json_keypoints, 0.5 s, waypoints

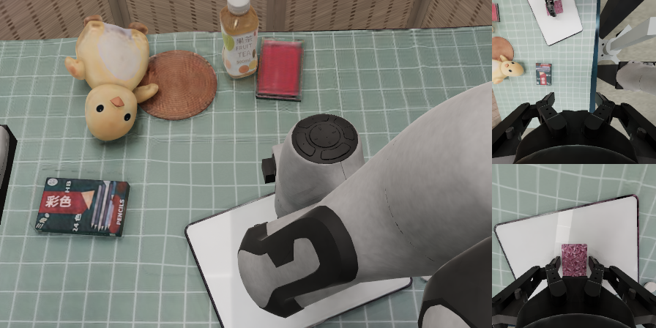R 443 -96 23, 3 1 -100, 18 -98 0, 60. L 327 255 310, 0 -1 -100, -100 -1 0, 85. Camera 103 -13 867, 50 0 -87, -1 -100 0
{"right": {"points": [439.3, -97.0, 142.5, 435.9, -56.8, 22.5, 450.6, -135.8, 22.5]}, "left": {"points": [327.1, 256.1, 430.2, 275.0, 254.0, 310.0, 379.9, 255.1, 310.3]}}

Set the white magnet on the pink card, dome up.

{"right": {"points": [439.4, -100.5, 158.3, 434.2, -51.5, 38.4, 452.3, -148.0, 38.4]}}
